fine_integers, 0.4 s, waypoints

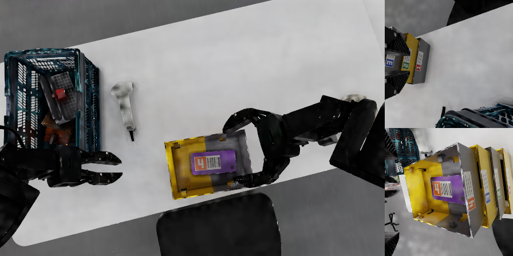R 371 -46 260, -9 71 -70, -98 7 20, 97. L 410 225 172, -21 -56 -80, 98 -8 -19, 23. Camera 384 24 853, 11 -2 -99, -25 -97 -1
37142,-4562,25963,-16629,19419,9028,9664,41038,22537,17194,19690,19215,-8210,2304

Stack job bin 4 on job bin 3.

37394,-4660,26168,-16610,19401,8991,9609,41050,22534,17198,19689,19224,-8198,2278
